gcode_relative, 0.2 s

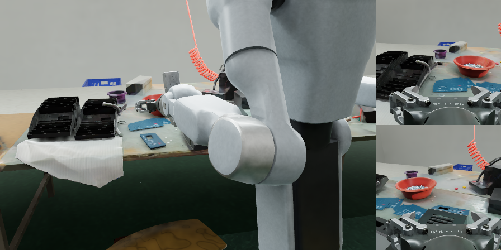R 425 -214 163, 95 15 -26, 16 -99 -1, 102. L 426 229 172, 96 -12 -24, -12 -99 0, 102. Camera -522 625 449, 82 -46 -32, -49 -87 0

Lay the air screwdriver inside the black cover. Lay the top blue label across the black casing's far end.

T1 G91 G1 X-1.1 Y-4.1 Z-5.5 A0.4 B3.3 C-1.9 S96.9
T2 G91 G1 X2.2 Y-0.9 Z-8.0 A0.4 B4.0 C0.0 S101.8
